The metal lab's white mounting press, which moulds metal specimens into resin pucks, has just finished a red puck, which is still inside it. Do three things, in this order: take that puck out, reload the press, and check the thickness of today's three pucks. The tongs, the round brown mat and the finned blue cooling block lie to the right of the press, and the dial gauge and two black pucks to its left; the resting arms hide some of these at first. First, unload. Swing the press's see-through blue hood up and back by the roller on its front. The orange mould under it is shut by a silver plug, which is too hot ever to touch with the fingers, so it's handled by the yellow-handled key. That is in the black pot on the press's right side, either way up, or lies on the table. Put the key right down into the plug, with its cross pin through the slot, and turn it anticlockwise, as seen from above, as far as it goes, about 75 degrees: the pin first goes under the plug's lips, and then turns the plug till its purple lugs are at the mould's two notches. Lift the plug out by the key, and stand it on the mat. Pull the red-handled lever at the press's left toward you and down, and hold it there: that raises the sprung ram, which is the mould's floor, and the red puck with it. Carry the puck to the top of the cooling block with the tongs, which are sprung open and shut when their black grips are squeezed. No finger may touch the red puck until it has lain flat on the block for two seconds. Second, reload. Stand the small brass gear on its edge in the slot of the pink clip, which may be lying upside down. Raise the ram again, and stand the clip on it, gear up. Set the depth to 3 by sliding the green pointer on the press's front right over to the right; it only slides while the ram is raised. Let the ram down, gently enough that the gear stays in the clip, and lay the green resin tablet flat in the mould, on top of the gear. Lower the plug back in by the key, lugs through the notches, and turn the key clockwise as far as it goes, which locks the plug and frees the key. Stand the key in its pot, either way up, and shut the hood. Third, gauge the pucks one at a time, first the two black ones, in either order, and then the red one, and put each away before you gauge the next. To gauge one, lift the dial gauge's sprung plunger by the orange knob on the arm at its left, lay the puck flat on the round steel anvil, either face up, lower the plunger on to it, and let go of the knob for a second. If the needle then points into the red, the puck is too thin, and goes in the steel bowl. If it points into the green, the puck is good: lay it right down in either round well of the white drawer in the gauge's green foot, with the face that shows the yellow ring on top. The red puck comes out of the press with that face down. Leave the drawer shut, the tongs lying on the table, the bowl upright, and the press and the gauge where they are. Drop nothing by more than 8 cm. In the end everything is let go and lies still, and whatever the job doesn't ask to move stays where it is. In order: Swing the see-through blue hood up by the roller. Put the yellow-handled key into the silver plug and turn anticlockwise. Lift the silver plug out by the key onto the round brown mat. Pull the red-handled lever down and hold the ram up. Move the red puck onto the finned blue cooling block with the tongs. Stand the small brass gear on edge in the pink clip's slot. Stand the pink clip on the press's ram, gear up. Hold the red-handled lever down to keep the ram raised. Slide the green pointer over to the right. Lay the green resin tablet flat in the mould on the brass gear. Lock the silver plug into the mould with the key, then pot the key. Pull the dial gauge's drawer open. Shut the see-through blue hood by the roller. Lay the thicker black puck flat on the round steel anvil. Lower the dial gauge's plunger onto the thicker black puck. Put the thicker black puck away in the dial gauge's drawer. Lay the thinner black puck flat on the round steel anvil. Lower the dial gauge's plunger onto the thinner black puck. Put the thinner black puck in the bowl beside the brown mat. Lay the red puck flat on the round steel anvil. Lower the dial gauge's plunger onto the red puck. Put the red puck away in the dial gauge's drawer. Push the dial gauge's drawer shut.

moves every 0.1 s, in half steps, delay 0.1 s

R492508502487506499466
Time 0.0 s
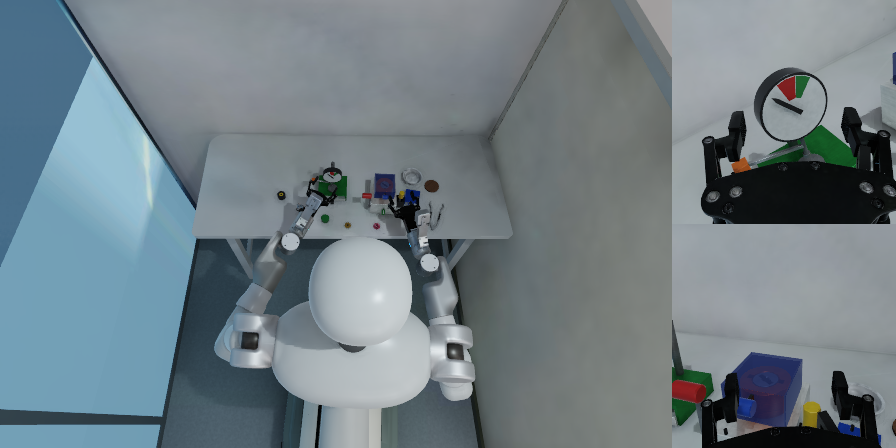C562 R559787430474490596597498526071e589801288 L493789443546494589587526457071e427797313

R484514504473512498467
R473506502471512499479
R474506501471512499495
R474506501473512498500
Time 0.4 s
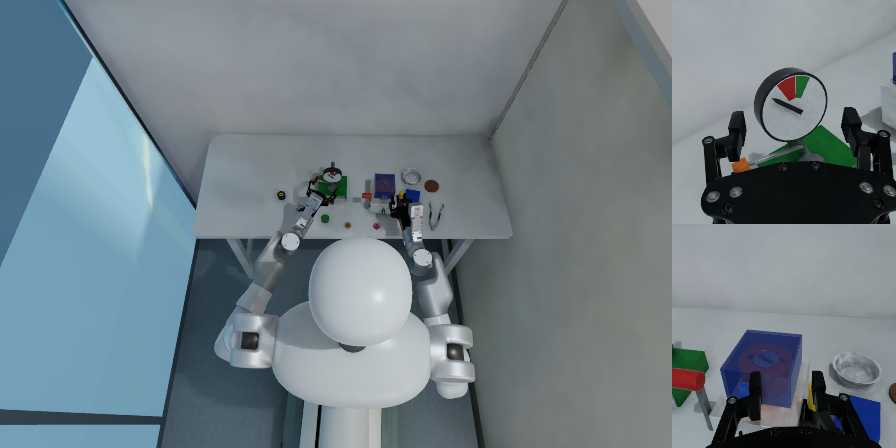C562 R556792431484513598599501516038e584802291 L493789443546494589587526457071e427797313

R475506503473512498500
R474508505471512499500
R474506505472512500500
R474504505473512498500
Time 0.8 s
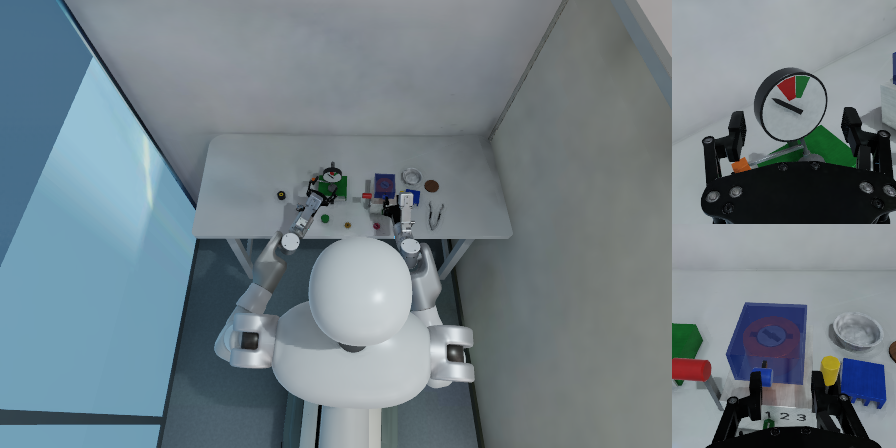C562 R551795431494535594600502506038e575803299 L493789443546494589587526457071e427797313

R476508504471512499500e456490558
R475512511471512499500e457484563
R479512515474510496500
R481508512484504500500
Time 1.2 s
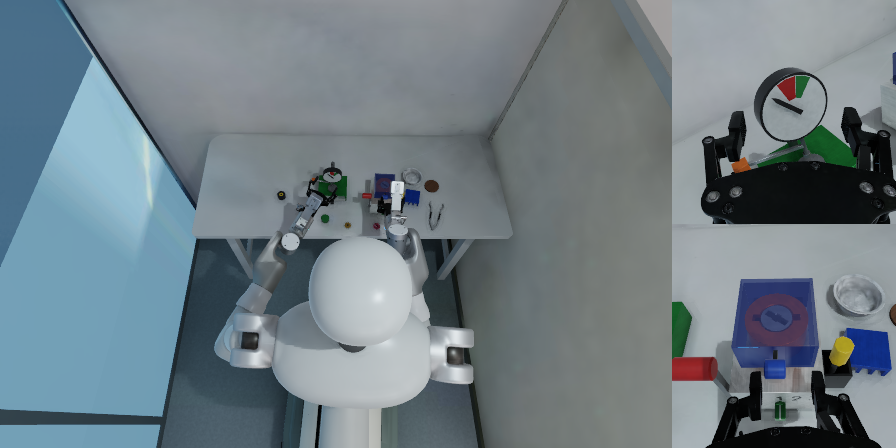C562 R547799432503555584600500497038e566801309 L493789443546494589587526457071e427797313

R493506512495502501500
R501510514
R501510514e531496519
R502510513e538494518
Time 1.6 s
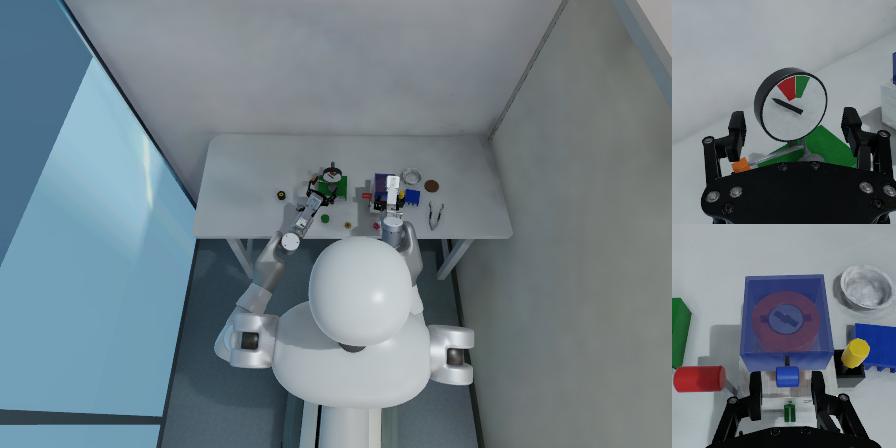C562 R546800435503557582600502496038e563799314 L493789443546494589587526457071e427797313

R506508513
R500508512498500499500
R498508511
R499504506498500499476e522494513
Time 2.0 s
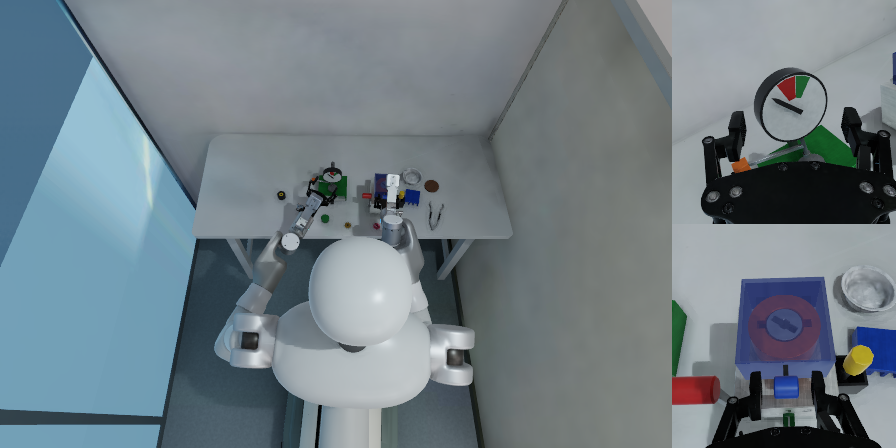C562 R547802437504557582600500495038e567799316 L493789443546494589587526457071e427797313

R496502502500500500476e523496509
R503498502501500498486
hold
hold
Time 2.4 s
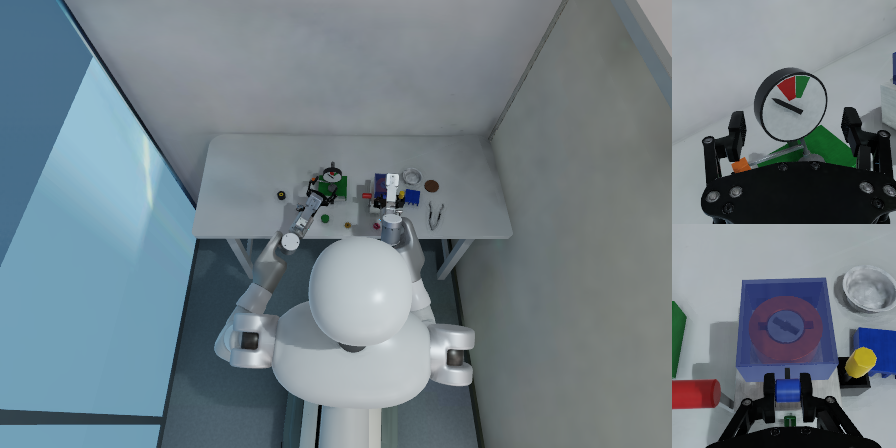C562 R546802437504557582600500495019e569797318 L493789443546494589587526457071e427797313

hold
R500502500500500500506
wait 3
R500476512
R501452522
R501438533
R501444538e509470555
R501450545e520464559
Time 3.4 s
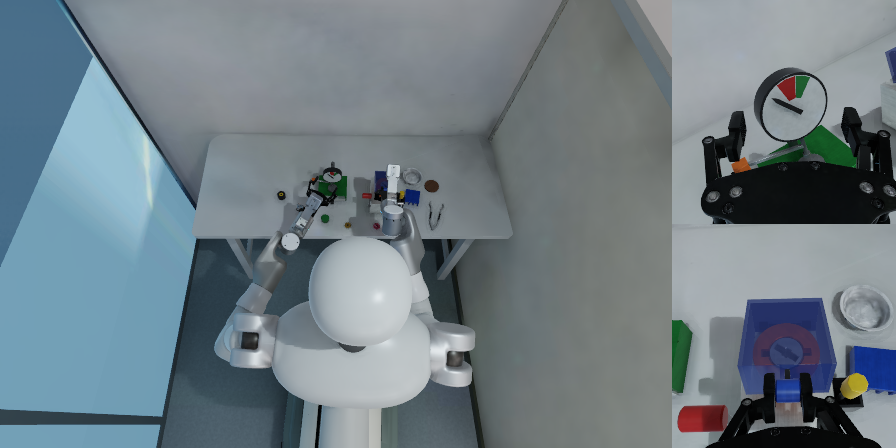C562 R547793443504558581600501495019e568794325 L493789443546494589587526457071e427797313

R502454550
R502464555
R503470558
R503478560e526450553
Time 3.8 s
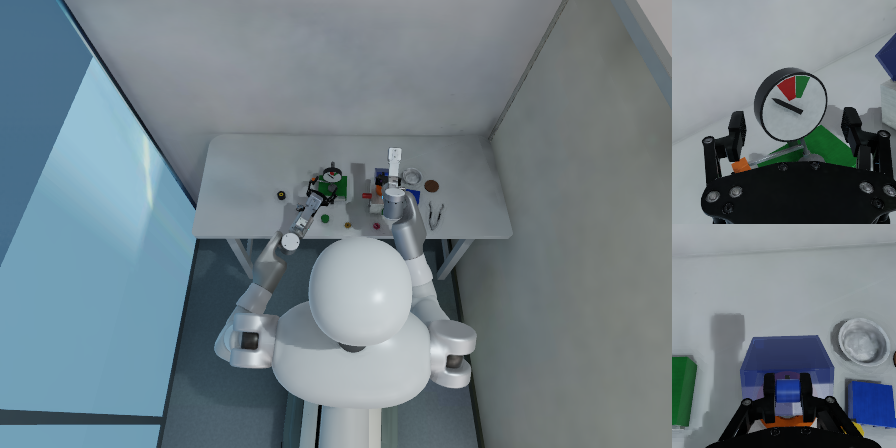C562 R547785454504557582600500495019e571786336 L493789443546494589587526457071e427797313

R502484562e535444551
R502492536
R502498532
R501500540
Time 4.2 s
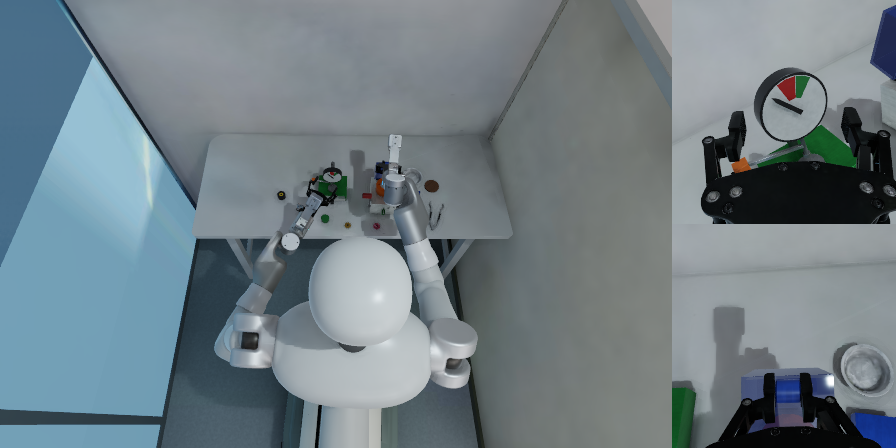C562 R547783463504557582600500495019e575777344 L493789443546494589587526457071e427797313

R501502538e520460529
R501502522e524470519
R501504517
R500506519
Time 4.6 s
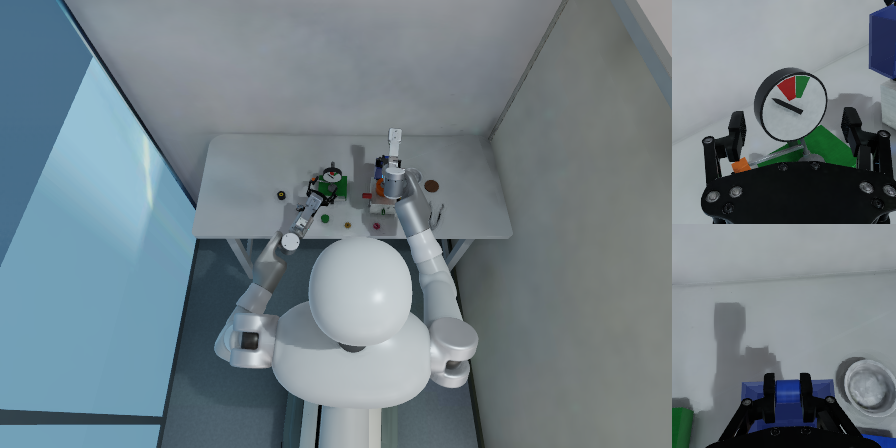C562 R548784469504557582600500495019e577772348 L493789443546494589587526457071e427797313

R500506516
R501506514
R501508514e508482510
R499508513e510480511
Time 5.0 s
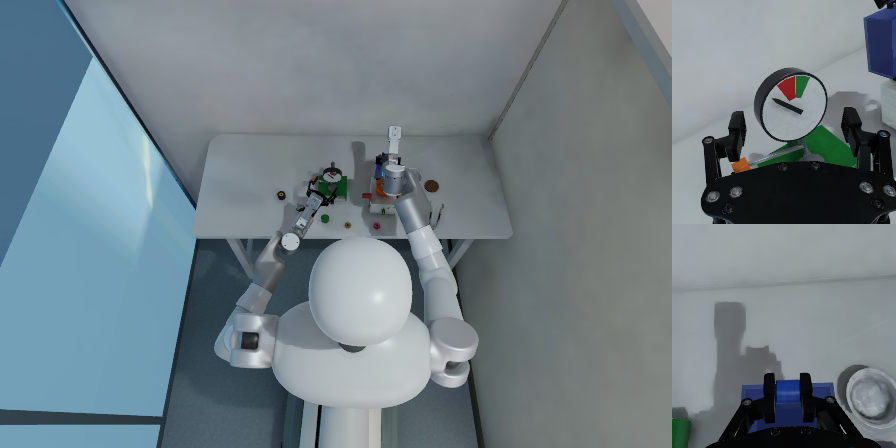C562 R548785472504557582600501495019e577769349 L493789443546494589587526457071e427797313

R500508512
R499506509
R500504504498500499516
R499502502498500499516
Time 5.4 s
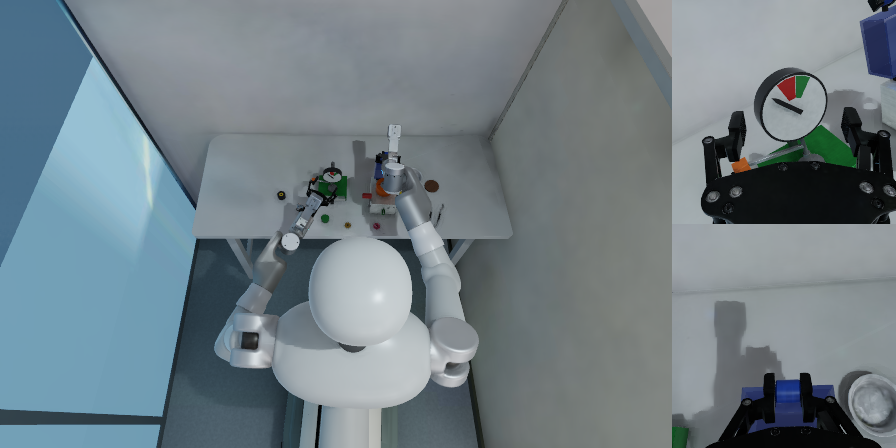C562 R548786474504558582600500495023e578767351 L493789443546494589587526457071e427797313

R498502499500500500511
hold
hold
hold
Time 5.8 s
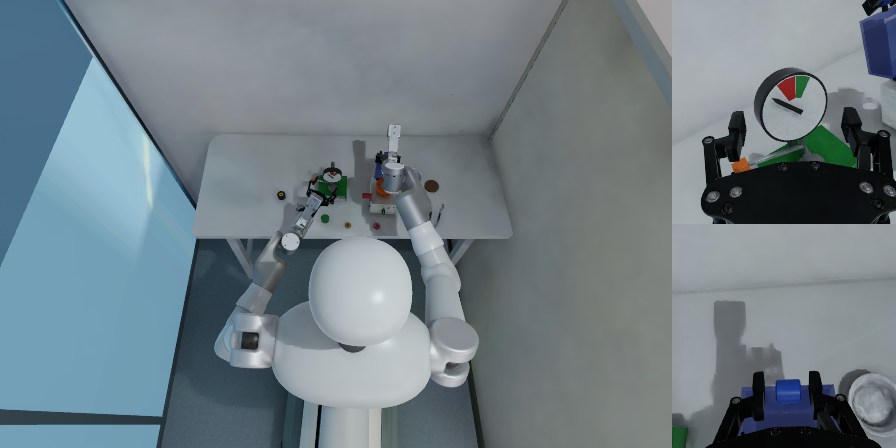C562 R548786474504558582600500495034e579768350 L493789443546494589587526457071e427797313

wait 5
R500486481
R498474461
R510478448498492499500
R523488439496484500500
R533490445496486500500
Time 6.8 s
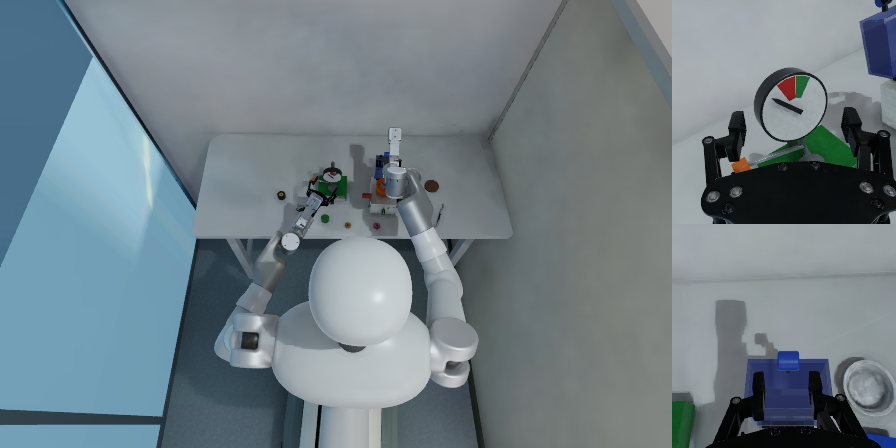C562 R549782464500559581600499501034e584772346 L493789443546494589587526457071e427797313

R531508449496488500500e570508470
R529526448496486500500e581502462
R538536446495484497500
R519524465497490498500
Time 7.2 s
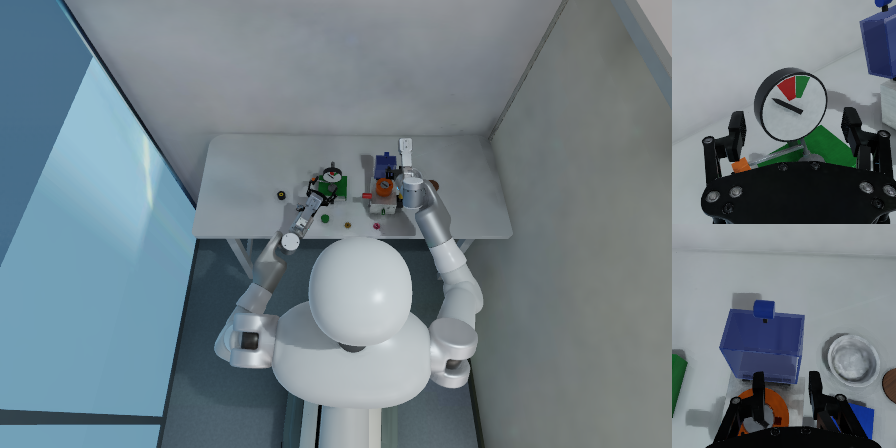C562 R555785453491562578599500512034e598774339 L493789443546494589587526457071e427797313

R521526466497490498500
R523534453494486499500e570484461
R536546447492486498500e582476454
R522526467497490498500
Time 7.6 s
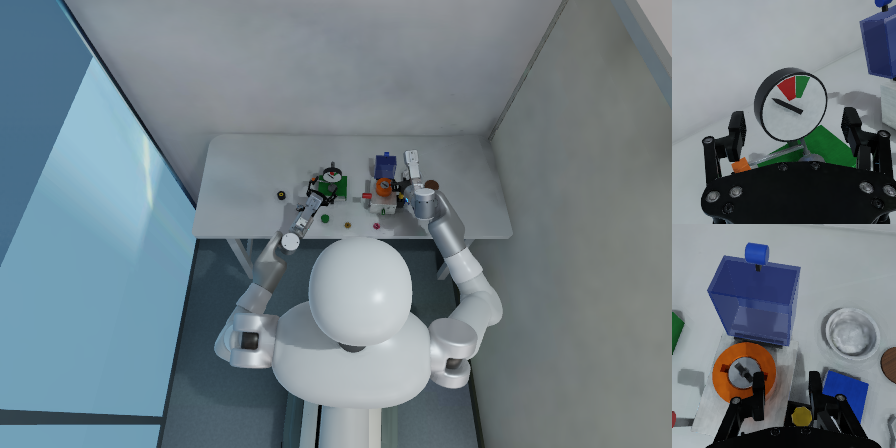C562 R560792444484564575598500521034e609773332 L493789443546494589587526457071e427797313

R515534479497492498500
R507544481496488500500
R513548482494490499500e533480480
R513538487497494498500e527480486
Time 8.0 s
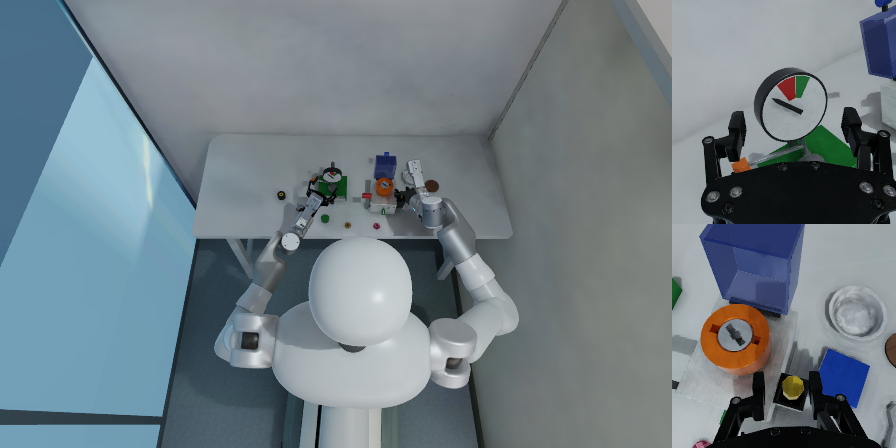C562 R562800440479566572596500528034e616770327 L493789443546494589587526457071e427797313

R511522493498496499500
R503516502
R500516512
R496514511
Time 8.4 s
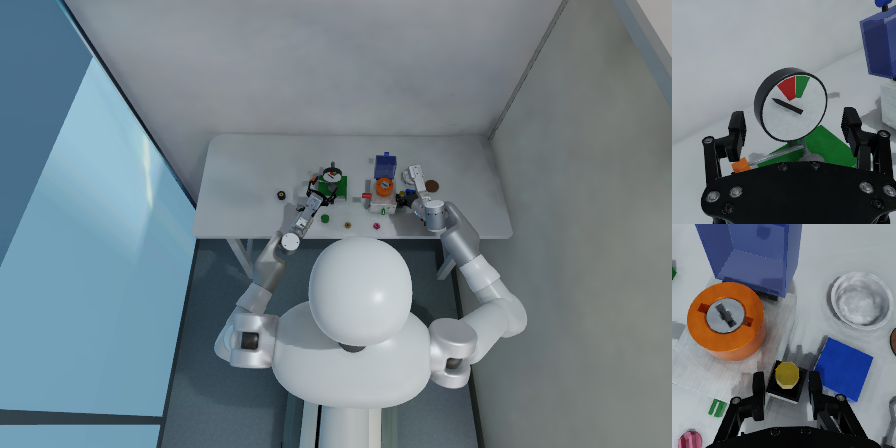C562 R563804441478567571596500529034e618769326 L493789443546494589587526457071e427797313

R496510511
R498510511
R497510510
R497510510
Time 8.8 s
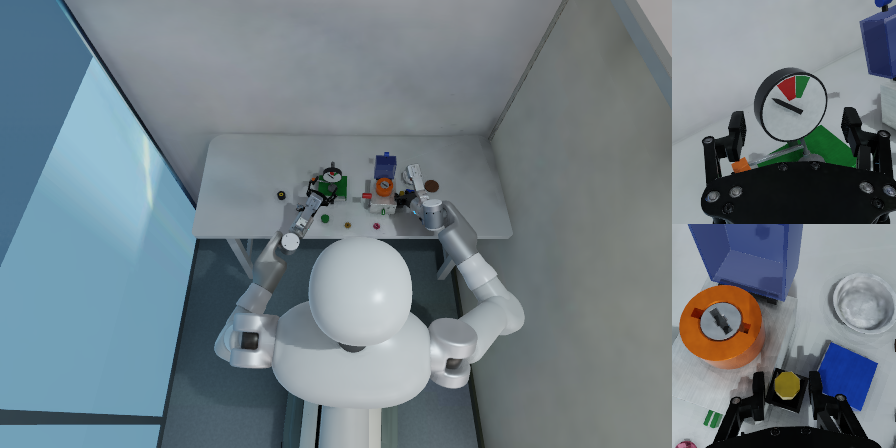C562 R562806443478567571596500529034e617769328 L493789443546494589587526457071e427797313

R496506507e500490507
R498502503500500500473e504490505
R506500501499500497473
R504500500500500500485
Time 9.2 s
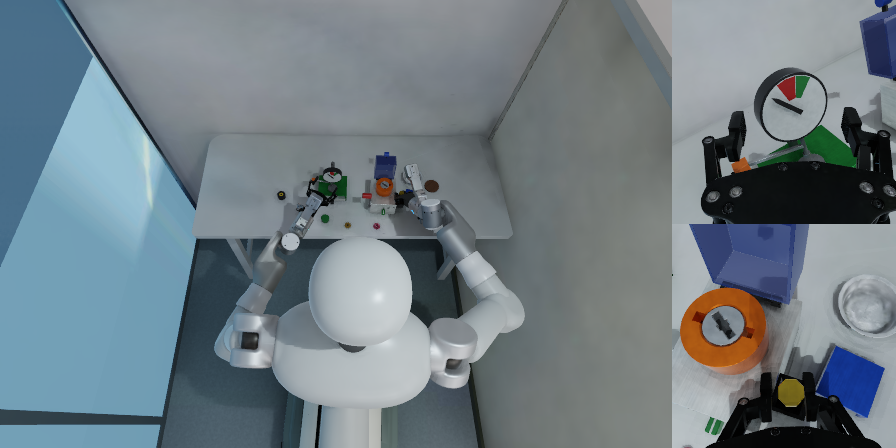C562 R561807443478567571596500530018e616768328 L493789443546494589587526457071e427797313

R504500500500500500490
R503502499500500500490
R500502500500500500490
hold
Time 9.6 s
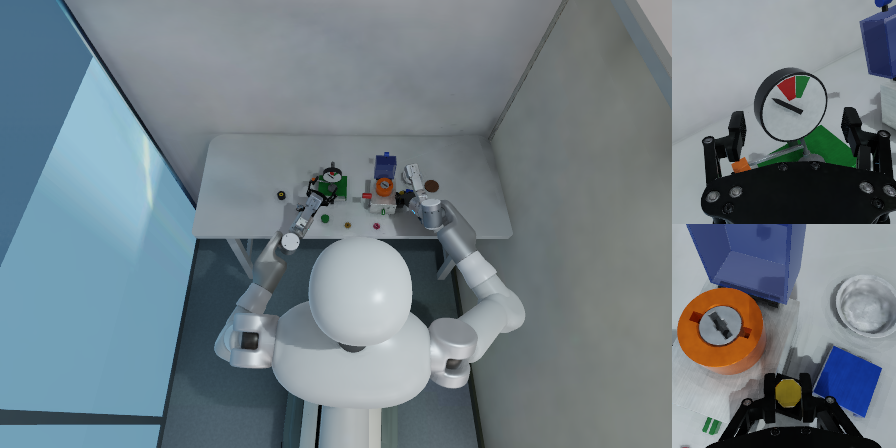C562 R562807443478567571596500529018e617768329 L493789443546494589587526457071e427797313

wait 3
R500476500 L520500494492512498462
R500452500 L541500490485526498462
R501438503 L547494488485530498474
R500440504503498499490 L546494490485530498491
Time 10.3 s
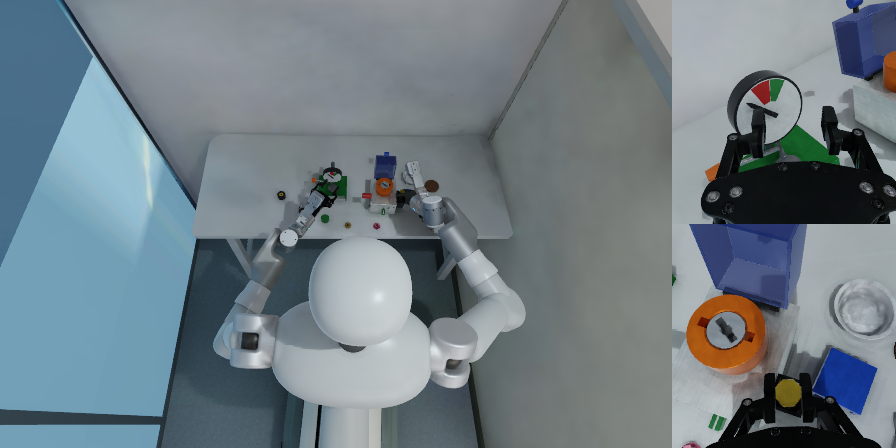C562 R562800443478567571596500530018e617765330 L500789441559500581580519443034e426795316

R494438506500484500490 L546498490484530500500
R488432509500472500490 L545496492484530500500
R486440515503472499490 L546498490482530499500
R477450519503470499490e507436527 L546498490483528497500
